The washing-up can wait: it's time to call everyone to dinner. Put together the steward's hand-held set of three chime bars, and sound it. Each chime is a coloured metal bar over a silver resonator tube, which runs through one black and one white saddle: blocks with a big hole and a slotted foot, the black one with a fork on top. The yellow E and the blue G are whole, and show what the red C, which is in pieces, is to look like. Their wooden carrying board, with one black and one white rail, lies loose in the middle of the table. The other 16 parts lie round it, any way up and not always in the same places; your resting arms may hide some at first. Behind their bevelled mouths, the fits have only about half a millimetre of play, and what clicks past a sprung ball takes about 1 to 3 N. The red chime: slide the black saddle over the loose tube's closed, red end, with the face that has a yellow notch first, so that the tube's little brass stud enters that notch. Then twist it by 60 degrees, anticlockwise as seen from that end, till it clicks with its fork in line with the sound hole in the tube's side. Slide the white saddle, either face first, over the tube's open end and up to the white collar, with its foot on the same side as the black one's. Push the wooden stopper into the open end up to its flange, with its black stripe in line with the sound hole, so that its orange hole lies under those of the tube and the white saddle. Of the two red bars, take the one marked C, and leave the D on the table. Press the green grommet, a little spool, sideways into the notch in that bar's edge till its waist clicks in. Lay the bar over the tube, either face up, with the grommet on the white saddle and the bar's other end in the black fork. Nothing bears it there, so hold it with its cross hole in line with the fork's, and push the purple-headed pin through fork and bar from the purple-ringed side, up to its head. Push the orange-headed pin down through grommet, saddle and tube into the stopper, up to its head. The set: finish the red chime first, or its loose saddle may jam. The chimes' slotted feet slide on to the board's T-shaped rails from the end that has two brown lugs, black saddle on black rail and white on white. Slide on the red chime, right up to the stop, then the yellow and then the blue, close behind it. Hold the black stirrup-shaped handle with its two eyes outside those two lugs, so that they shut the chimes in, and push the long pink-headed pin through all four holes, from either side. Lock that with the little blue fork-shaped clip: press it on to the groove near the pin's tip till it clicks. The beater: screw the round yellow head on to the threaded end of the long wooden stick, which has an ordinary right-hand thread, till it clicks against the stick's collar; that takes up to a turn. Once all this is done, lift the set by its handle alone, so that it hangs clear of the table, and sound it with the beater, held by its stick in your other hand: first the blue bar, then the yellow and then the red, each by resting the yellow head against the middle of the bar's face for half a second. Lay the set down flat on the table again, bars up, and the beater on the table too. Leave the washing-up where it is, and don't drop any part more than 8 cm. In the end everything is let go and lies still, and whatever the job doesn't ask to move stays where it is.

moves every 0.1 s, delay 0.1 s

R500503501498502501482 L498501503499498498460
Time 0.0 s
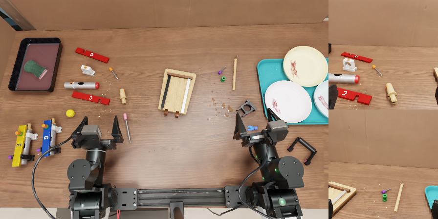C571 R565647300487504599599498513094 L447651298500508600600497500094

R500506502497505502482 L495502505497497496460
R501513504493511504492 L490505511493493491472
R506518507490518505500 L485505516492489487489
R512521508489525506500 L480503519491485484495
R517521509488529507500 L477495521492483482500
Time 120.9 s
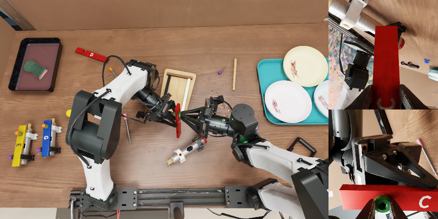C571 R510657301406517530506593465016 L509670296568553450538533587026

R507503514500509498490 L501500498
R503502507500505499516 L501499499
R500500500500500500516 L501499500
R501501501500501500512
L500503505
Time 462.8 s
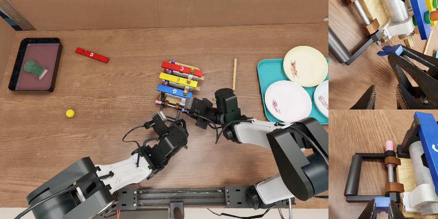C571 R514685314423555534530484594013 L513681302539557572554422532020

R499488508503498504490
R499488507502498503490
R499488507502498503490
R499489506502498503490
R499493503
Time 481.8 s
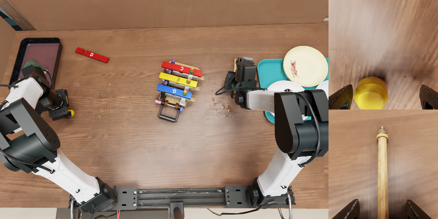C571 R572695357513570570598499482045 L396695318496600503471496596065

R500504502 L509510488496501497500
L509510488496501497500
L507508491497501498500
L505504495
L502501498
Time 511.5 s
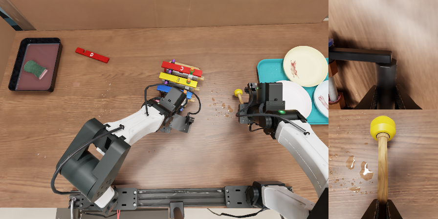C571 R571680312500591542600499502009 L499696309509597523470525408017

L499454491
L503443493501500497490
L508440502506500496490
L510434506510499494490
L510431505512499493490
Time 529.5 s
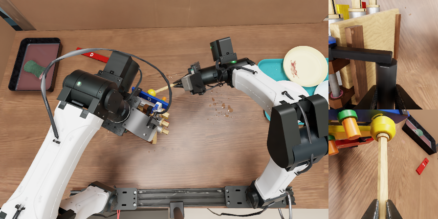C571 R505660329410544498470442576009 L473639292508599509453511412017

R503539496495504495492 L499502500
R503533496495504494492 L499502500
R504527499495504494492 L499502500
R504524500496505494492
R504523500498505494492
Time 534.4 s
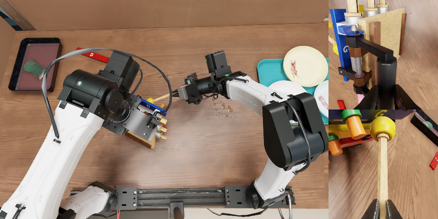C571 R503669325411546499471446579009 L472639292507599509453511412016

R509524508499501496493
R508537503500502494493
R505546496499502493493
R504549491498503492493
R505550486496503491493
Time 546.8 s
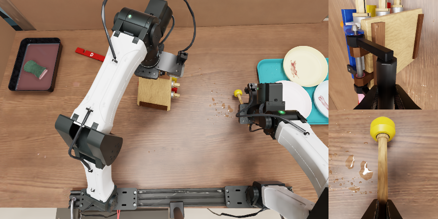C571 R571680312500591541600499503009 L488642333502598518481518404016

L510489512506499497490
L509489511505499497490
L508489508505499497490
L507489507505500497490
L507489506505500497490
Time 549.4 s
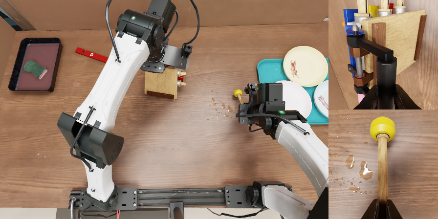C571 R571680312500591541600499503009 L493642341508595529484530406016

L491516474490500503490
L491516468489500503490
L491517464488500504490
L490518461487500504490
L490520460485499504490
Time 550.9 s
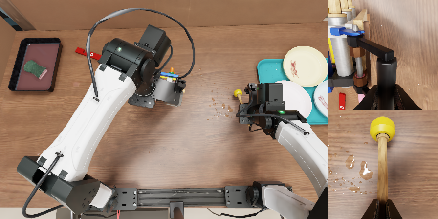C571 R571680312500591541600499503009 L486639308505599513480514403016

L489527446482497504490
L489529444482498504490
L490533445481498504490
L491536447481497503490
L492541450480497503490
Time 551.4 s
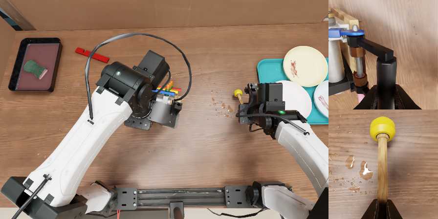C571 R571680312500591542600499503009 L483645293502600504480504402016

L492545452480497504490
L492549455481498504490
L492552458481498504490
L492554462483498504490
L493554466485499504490
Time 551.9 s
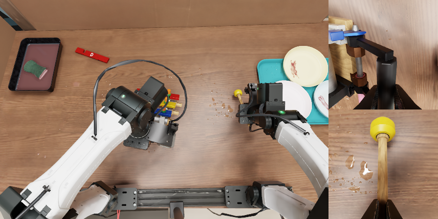C571 R571680312500591542600499503009 L481657280501600492481493402016

L493551471487499504490
L493546476489500504490
L492536480491500504490
L492532481491501504490
L492530482491501504490
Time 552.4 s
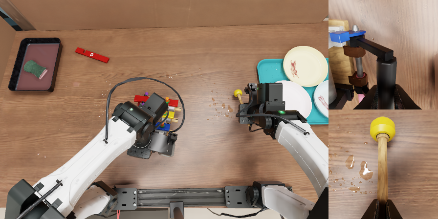C571 R571680312500591542600499503009 L481670275501599488483488402016

L491529482491501504490
L491526482491501505490
L491525482491501505490
L491525482491501505490
L491526483491501505490
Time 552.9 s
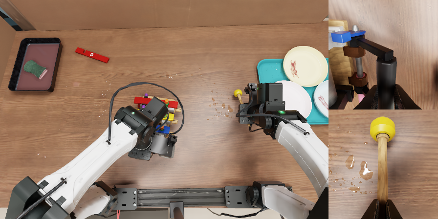C571 R571680312500591542600499503009 L481674274502599488483489402016

L491525483491501505490
L491525483491501505490
L490525482490501505490
L490523482490502505490
L490521482490502506490
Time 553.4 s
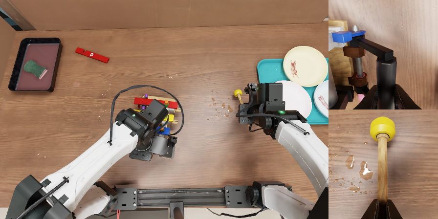C571 R571680312500591542600499503009 L481676274502599489484490402016

L490520482490502506490
L490520482490502506490
L490520483490502506490
L489520483490502506490
L490517483491501505490
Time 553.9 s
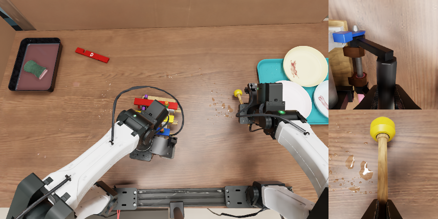C571 R571680312500591542600499503009 L481678274501599488483489402016

L492510485492501503490
L495506487493500502490
L497503490494500501490
L497502491496500500490
L498501492496499500490
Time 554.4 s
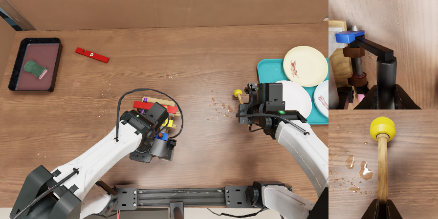C571 R571680312500591542600499503009 L480681272498599485482485403016

L498501493496499500490
L498501494497499500490
L499502496
L499502497
L499502497
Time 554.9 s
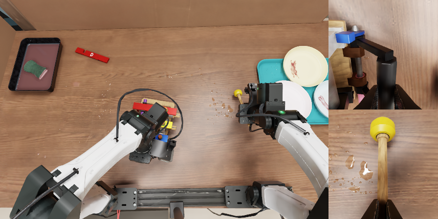C571 R571680312500591542600499503009 L480681271498599483482483403016

L500503499
L501504501
L501505501
L501507501
L501507501
L500506501
L500507501500500500514
L500508502501501501510
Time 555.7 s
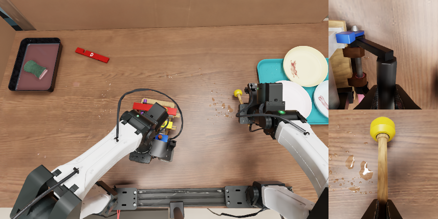C571 R571680312500591542600499503009 L480681271499598483482483403017

L501507505508501500507
L502503516519501499500
L502500520527500498500
L501496522531499498500
L499494523532497499500
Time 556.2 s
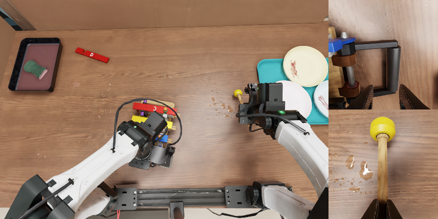C571 R571680312500591542600499503009 L480685268503599491480491402026

L498494523532496499500
L498492524533495499500
L497491525533495499500
L497490524529494500500
L497489524526493500500
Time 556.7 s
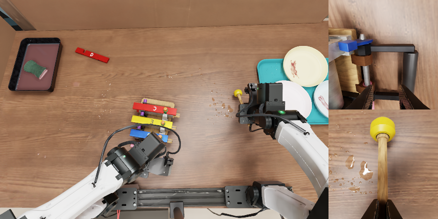C571 R571680312500591542600499503009 L481685270511597521479523405026

L498489523520493501500
L498488521515494501500
L500488520512494500500
L501488519511495500500
L502488518511496499500
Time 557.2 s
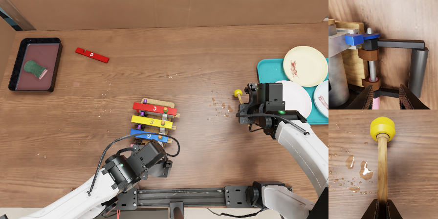C571 R571680312500591542600499503009 L480685271510594531480533408026

L502489518511496499500
L501490515509496500500
L499493511507497501500
L500494508505498501500
L501495506503499500500
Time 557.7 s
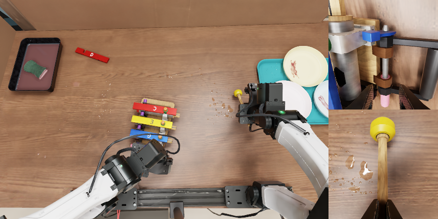C571 R571680312500591542600499503009 L480684274509592539483540410026

L502496503
L503497502
L503497502
L503497502
L503497501
L503497501
L502498501
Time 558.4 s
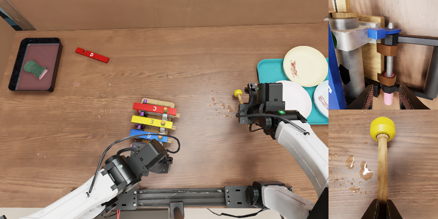C571 R571680312500591542600499503009 L480683275508591541484541410026

L502499500
L501499500
hold
hold
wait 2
L498503496495500501520
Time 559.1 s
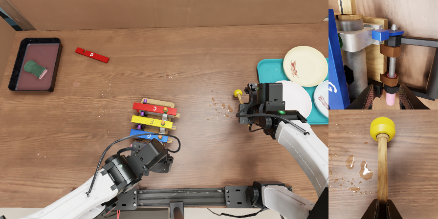C571 R571680312500591542600499503009 L480683276508591541484542411026

L496506492491500502520
L496509484483500504510
L495512479477501505500
L497512476474501504500
L498512474473502503500
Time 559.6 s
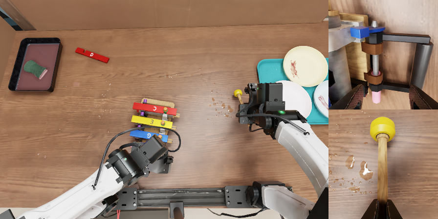C571 R571680312500591542600499503009 L478685271503597525484525405045

L500515478477502501500
L501518482482502500500
L500517487488502499500
L499516490493502500500
L497512493495501500500
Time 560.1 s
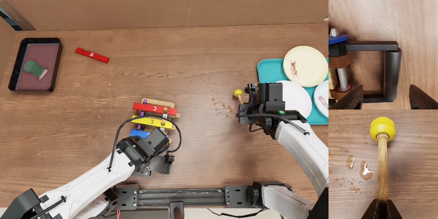C571 R571680312500591542600499503009 L479689266501600503483503402045

L493511490495501502500
L492513490495501502500
L492516490496501502500
L490519489495501503500
L487520487495501504500
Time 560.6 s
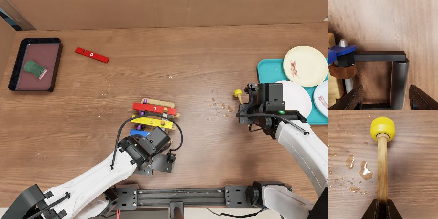C571 R571680312500591542600499503009 L481691268504600504483505402045

L487520486495501504500
L487517486495501504500
L487517486494501504500
L488518487495501504500
L488517487495501504500
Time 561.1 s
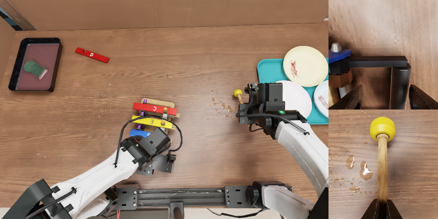C571 R571680312500591542600499503009 L481694268504600504483504402045

L487515486495501504500
L486513487495501504500
L487512487495501504500
L487511487495501504500
L487511487495501504500
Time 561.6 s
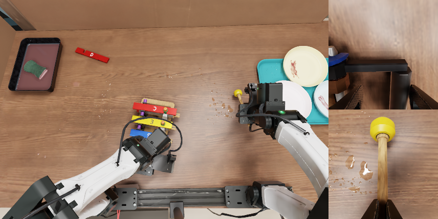C571 R571680312500591542600499503009 L481695267504600503483503402045

L490508490496501503500
L494505494
L497502497
L497502497
L497502497
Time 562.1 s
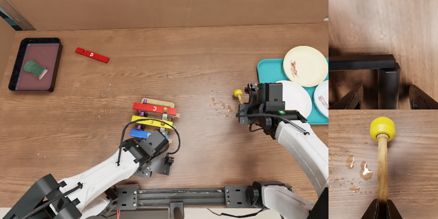C571 R571680312500591542600499503009 L479697265501600500482500402045

L497502497
L497502497
L497501497
L497500497
L497500497500500501495
L498500498500500501495
L498500498500500501495
L498500499501500501495
L498500500501500501495
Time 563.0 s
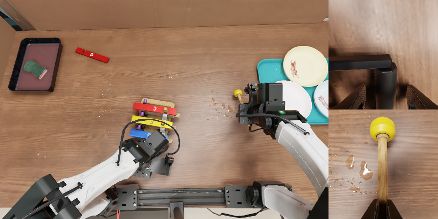C571 R571680312500591542600499503009 L479697264502600499482499402039

L498500500501500501495
L498500500501500501495
L498500500501500501495
L498500500501500501495
L498500500501500501495
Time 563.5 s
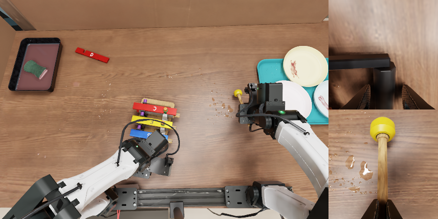C571 R571680312500591542600499503009 L478697264502600499482499402030

L499500501501500501495
L499500501501500501495
L499500501501500501495
L499500501501500501495
L499500501501500501495
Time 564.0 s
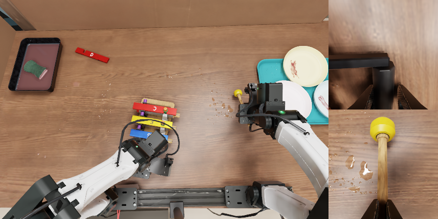C571 R571680312500591542600499503009 L478697264502600499482499402022

L499500501501500501495
L499500500501500501495
L499500500500500501495
L498501500500500501495
L499500500500500501495
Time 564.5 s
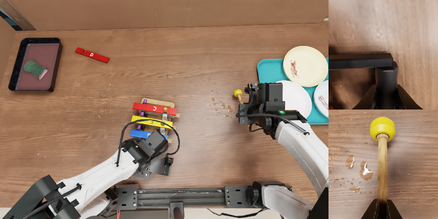C571 R571680312500591542600499503009 L478697264501600500482500402017

L499500499500500501508
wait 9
L500498500499500500500
L499495500498499500500
L500490502
L500485503
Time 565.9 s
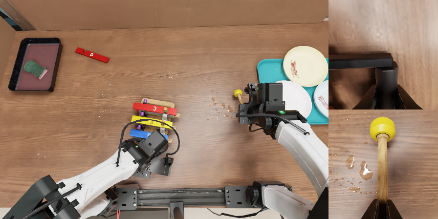C571 R571680312500591542600499503009 L478697264501600499481499402017

L503481507504500499500
L506478511509500497500
L509475516515499495500
L510475520519499494500
L511475524522498493500
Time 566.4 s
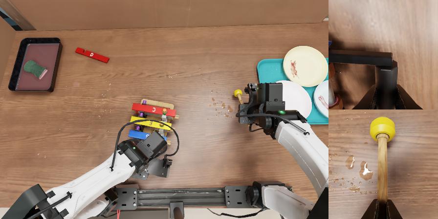C571 R571680312500591542600499503009 L477693264500600502480502402018

L511475526524498493500
L511474530527498493500
L512473533530497492500
L513473534529497492500
L512474532526497493500
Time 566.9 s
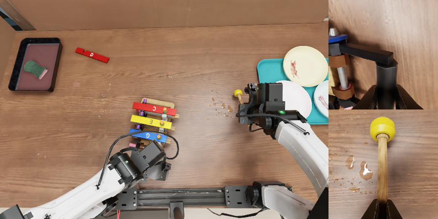C571 R571680312500591542600499503009 L477690266504598521479522405018

L510478527519497494500
L508481522515497495500
L507483519512497496500
L507484517510497496500
L507484517510497496500
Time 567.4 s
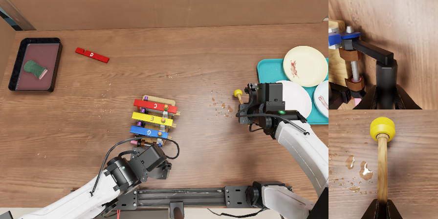C571 R571680312500591542600499503009 L478688269507595532480533408017

L507484517510497496500
L506485516509497496500
L505487513508498497500
L504489510506498498500
L504492507504499499500
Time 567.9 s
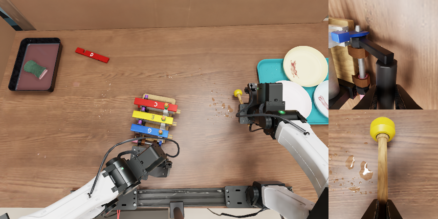C571 R571680312500591542600499503009 L479686272508592538482538409018

L503493506
L504494505
L504494504
L504494503
L503495503
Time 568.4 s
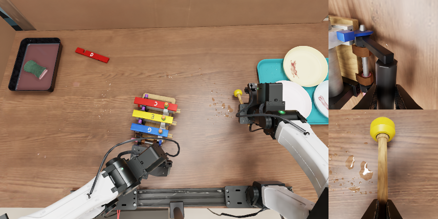C571 R571680312500591542600499503009 L479685273508591540482541410018

L503498501
L502500499
L501501498
L501502497
L501503497
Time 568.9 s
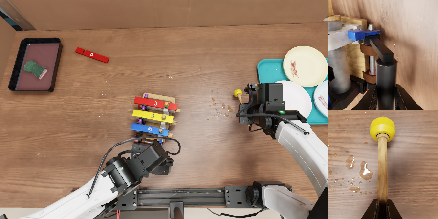C571 R571680312500591542600499503009 L480684275508590542483543411018

L500503496
L500503496
L500503496
L500503496
L500503496
L500504499
L499504502499500500500
L500506502
L499507503
L498507503501501501514
L496507503504502501505
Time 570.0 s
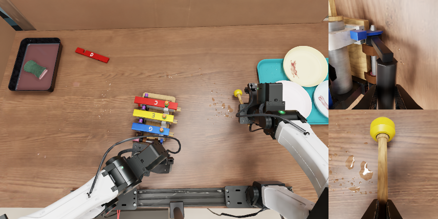C571 R571680312500591542600499503009 L482683276511589544486545412021

L492509501501503504500
L488512500498503506500
L487515499496503507500
L489515496495503507500
L491515495494504507500
